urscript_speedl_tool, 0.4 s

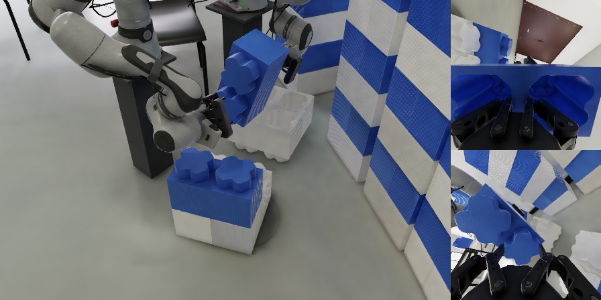R -28 888 1196, 50 32 81, 25 84 -48, 82. L 86 876 1403, -58 -9 -81, 28 -95 -10, 27. Camera 1353, -2 67 75, 100 4 0

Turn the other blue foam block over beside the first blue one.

speedl(in_tool([0.000, 0.002, -0.001, 0.02, 0.04, 0.02]), a=5) # right
rq_move(18) # right
speedl(in_tool([0.003, -0.004, -0.001, -0.04, 0.00, -0.01]), a=5) # left
rq_move(255) # left
